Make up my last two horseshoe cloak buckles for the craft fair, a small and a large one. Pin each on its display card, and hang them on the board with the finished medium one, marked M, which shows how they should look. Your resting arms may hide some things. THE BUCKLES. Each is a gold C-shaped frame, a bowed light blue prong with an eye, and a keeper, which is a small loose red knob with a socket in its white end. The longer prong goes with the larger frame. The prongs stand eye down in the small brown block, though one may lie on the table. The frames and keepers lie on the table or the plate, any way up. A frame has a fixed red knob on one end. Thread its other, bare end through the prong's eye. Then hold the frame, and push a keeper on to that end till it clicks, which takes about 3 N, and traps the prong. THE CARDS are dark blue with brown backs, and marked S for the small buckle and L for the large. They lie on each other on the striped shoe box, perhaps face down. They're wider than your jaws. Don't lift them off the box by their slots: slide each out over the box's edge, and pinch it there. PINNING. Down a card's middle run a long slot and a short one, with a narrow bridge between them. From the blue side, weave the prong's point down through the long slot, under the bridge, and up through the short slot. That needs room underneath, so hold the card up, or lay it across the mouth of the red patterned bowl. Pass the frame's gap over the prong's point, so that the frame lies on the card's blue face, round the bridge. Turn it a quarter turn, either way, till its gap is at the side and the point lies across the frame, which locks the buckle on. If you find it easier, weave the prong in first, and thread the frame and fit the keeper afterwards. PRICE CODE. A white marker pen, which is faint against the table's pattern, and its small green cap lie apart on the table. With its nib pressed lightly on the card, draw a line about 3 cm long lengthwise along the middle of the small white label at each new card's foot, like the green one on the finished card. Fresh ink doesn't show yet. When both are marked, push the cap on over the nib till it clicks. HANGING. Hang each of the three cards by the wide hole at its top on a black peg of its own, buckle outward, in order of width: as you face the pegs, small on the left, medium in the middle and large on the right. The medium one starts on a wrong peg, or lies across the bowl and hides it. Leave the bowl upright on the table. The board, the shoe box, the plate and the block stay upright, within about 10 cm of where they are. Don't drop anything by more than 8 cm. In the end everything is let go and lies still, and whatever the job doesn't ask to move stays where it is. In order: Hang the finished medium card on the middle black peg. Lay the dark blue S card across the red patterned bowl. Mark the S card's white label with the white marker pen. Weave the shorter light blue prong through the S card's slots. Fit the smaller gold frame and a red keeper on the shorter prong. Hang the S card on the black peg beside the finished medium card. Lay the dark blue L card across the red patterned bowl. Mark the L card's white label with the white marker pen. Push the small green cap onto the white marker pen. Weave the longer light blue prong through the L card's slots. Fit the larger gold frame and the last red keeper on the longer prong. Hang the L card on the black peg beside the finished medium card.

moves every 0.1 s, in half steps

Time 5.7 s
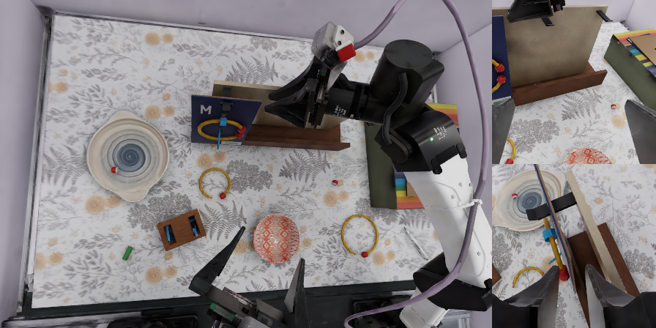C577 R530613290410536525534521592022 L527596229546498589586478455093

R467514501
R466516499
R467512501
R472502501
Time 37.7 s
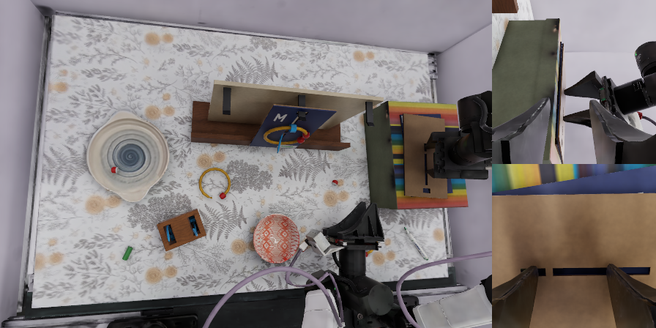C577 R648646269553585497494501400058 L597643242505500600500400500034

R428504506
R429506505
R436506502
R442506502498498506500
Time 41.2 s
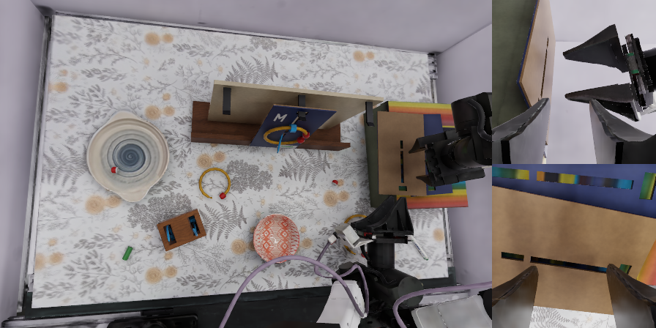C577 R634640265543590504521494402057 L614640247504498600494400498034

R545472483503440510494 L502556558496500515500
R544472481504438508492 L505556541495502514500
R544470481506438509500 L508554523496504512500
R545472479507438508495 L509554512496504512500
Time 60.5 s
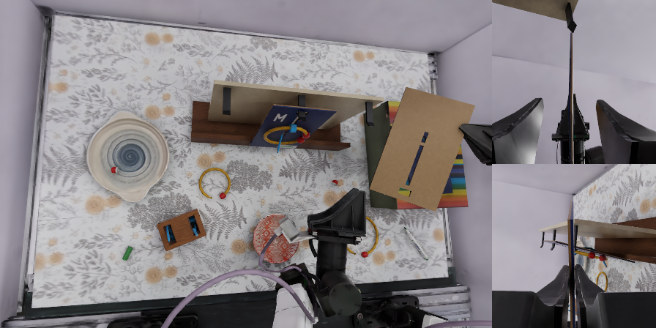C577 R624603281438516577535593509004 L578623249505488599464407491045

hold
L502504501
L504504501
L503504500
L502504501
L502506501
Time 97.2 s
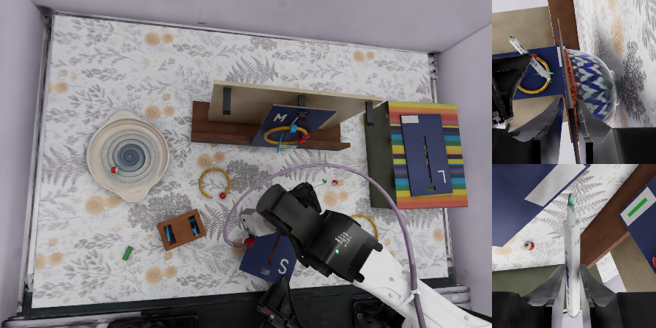C577 R559648251511593534458474587012 L554659198561518577487598487012

R503490500 L495518496
R498490499 L495512496496502495500
R498490499 L497506498496502495500
R497490500 L497502498498500493500
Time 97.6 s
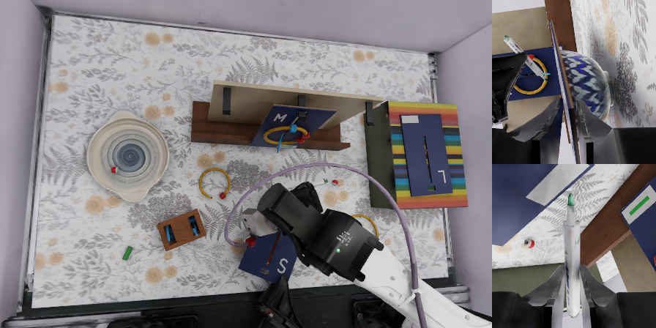C577 R560648251512593534457474587012 L554661198561518577487598487012

R498492499 L495504496496500495500
R498492499 L495504496
R498492499 L495502496
R498494499 L496502499
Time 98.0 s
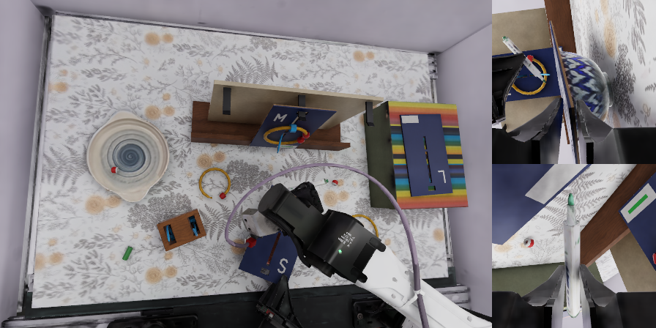C577 R560647251512593534457474586012 L555661197562518577487598487012

R498496499 L494502501
L494502501
R498504499 L494502501
R498504499
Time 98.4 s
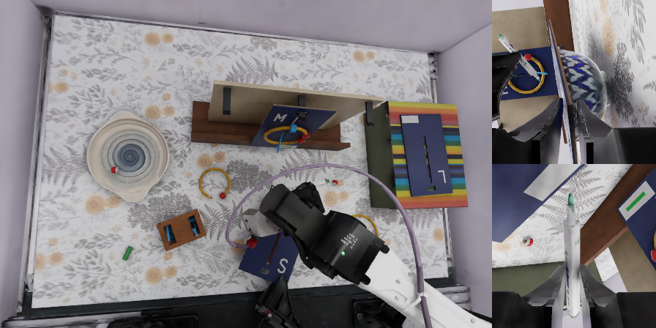C577 R560647251511593534457473586012 L554661198562518577489598486012

R498504499
R498504499
R498504499
R498504499
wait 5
L500498500500502500517
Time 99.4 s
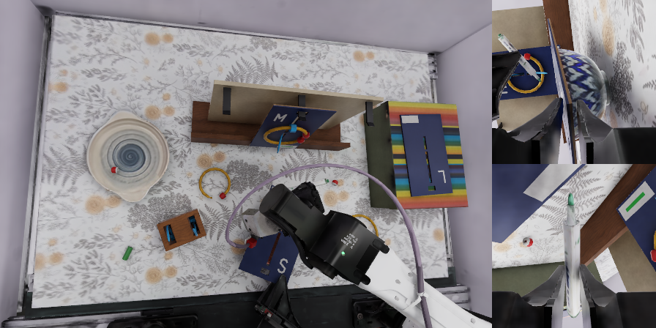C577 R560647251511593534457473586012 L554661198562518577489598486015

L500498500500502500517
R529500491495512506490 L492498484500500500512
R558496483492520511490 L488498469
R574492478491524516490 L483498462
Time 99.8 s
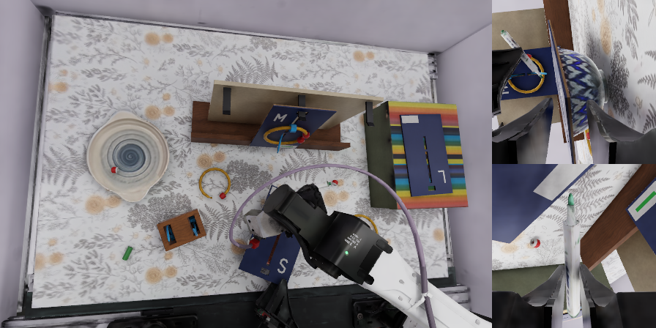C577 R564647249510594531461475589012 L553661194563518575489598486029

R585484479491530518490 L474500461
R584484478491532523490 L468502466
R575496476490530520490 L467504468500494503500
R577506473487530520490 L461488486498486493500
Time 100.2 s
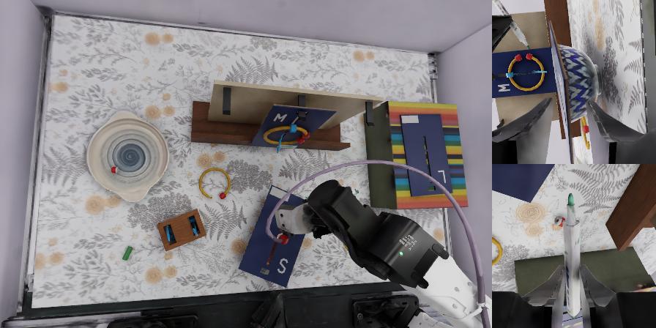C577 R576644247507596528475475593012 L551661188565518574490598485029

R579512471486530519490 L452472507494480485500
R573514472486528519490 L451464519493476480500
R574514470487530520490 L450464527491474478500
R574514468488530523490 L451474533490472480500
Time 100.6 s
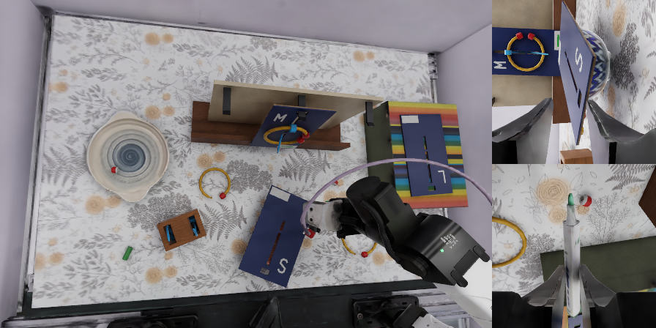C577 R590645243501598521493479597012 L546654188560514579506598479029

R568518468489528522490 L451482536491474486500
R569520467489528522490 L450484540489472484500
R568522468489530522490 L448488544489470484500
R564526468489528522490 L451492543491472486500
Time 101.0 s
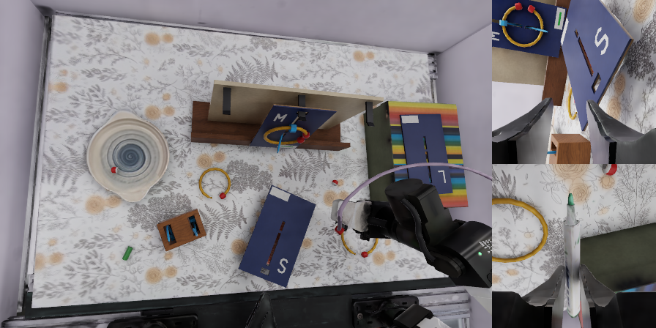C577 R603646238495598518510483598012 L540650193553513584521594472029

R565528466491528523490 L452492541489472484500
R565530466492528524490 L453490543489472482500
R558530466491526523490 L457490541488474483500
R559530467493526522490 L457488541487474480500
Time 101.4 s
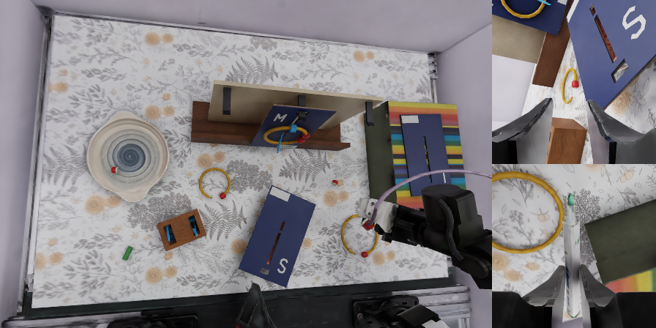C577 R615649233488598517529487595012 L534648199544514589535588469029

R558534466495526524490 L456488539487474480500
R554536468495522521490 L461488536489476482500
R555536466496522522490 L461486536487476480500
R554538468499522522490 L462486534485476479500
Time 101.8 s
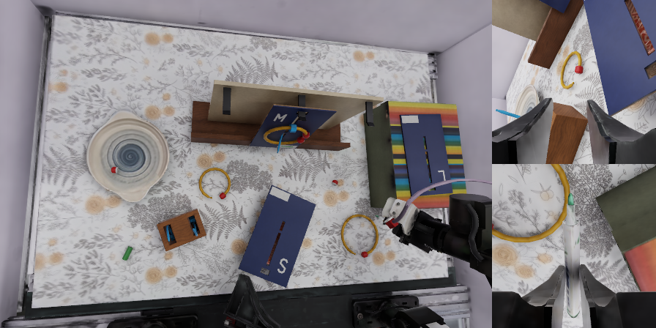C577 R626653227483597518545491589012 L528646204534515593550581469029

R549538467499520522490 L465486531486478482500
R550540463500522520490 L463488530485478479500
R549540464502522521490 L460492530484478481500
R543540465502520521490 L463494527485478484500
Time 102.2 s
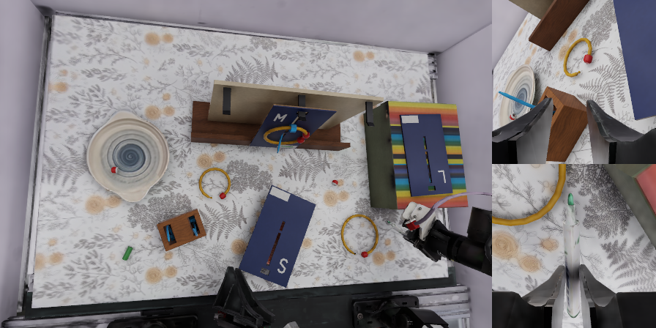C577 R637659221479595522560495580012 L521644209524516596564572472029

R544542461505522521490 L459492525484478481500
R543544459506524522490 L458492523484478478500
R533542462506520519490 L459494522484480481500
R525544469504516518490 L452494521484476478500
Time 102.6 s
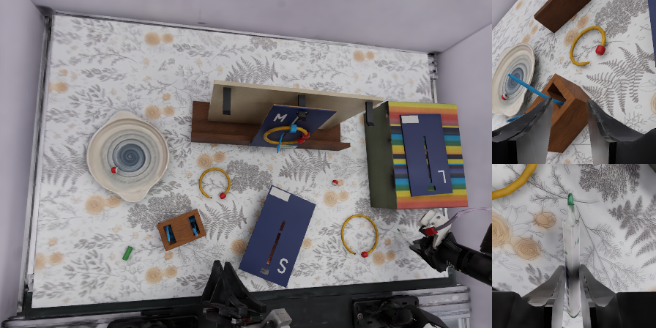C577 R646664214477593527573498568012 L515642213514520597576560476029

R518548476505510516490 L450494520481474476500
R506556485505504514490 L442496522480468470500
R497562490503500512490 L437498521480466470500
R487548500503496510490 L439502515481466469500
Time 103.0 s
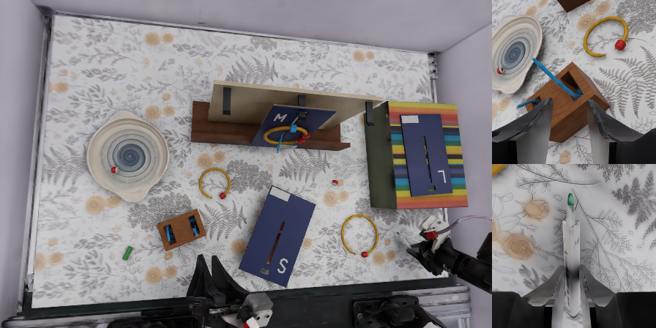C577 R649671210476592530577499564012 L506641217501525597589544487029

R488530506503496510490 L442504512479466467500
R490514507502496507490 L446506510479466467500
R488512503501496508490 L448508509479466467500
R486512499498496509490 L452510507481466466500
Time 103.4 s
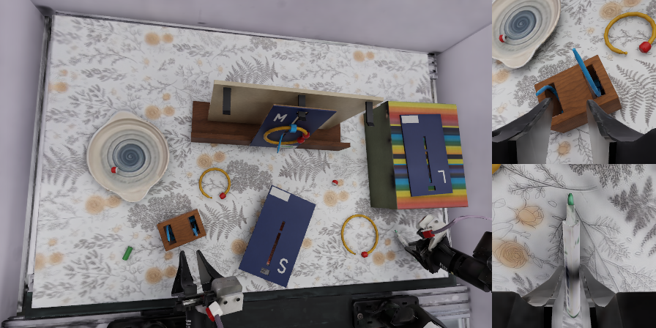C577 R649672212476592532577498564012 L497641220488533594596527503029

R485512496497496510490 L458512506482466467500
R486510495498496509490 L473508503485476476500
R489508494498498506490 L479508502487480478500
R491504496 L483508502487480478500
